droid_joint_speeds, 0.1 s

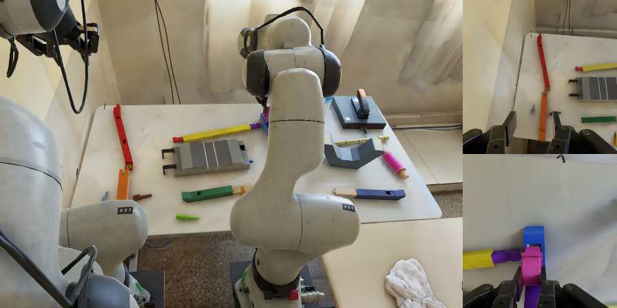R joints -6 50 -5 -72 0 106 -14, 666 -329 78, -27 -3 -96, 8 -100 1, 22. L joints 10 -63 -4 -139 -5 101 2, 312 223 530, 42 4 -90, 9 -100 0, 48. Camera -317 -1 922, 66 -13 -74, -12 -99 7

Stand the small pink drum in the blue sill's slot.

[0.00, -0.01, 0.00, -0.01, 0.00, 0.00, 0.00, 1.00, 0.00, 0.00, 0.00, 0.00, 0.00, 0.00, 0.00, 0.46]
